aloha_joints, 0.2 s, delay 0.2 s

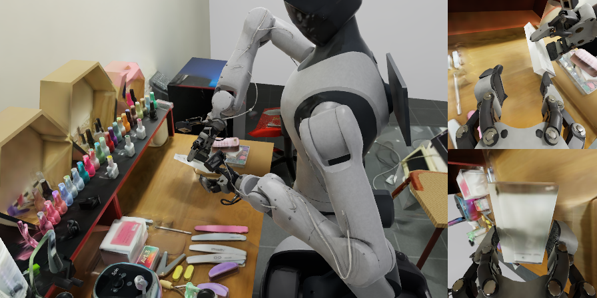R joints -146 72 124 -108 100 0 -10, 434 5 116, 38 56 -73, -15 -75 -65, 78. L joints 111 -52 -67 -133 61 14 -10, 346 108 148, 85 -46 -26, -42 -89 19, 56. Camera 88 950 890, 19 -79 -58, -97 -23 0
[1.943, -0.914, -1.165, -2.316, 1.066, 0.237, -0.173, 0.46, -2.554, 1.261, 2.156, -1.877, 1.745, -0.003, -0.176, 0.65]

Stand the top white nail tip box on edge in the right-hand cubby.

[1.955, -0.921, -1.210, -2.311, 0.960, 0.199, -0.164, 0.46, -2.677, 1.199, 2.186, -1.853, 1.695, -0.211, -0.238, 0.31]
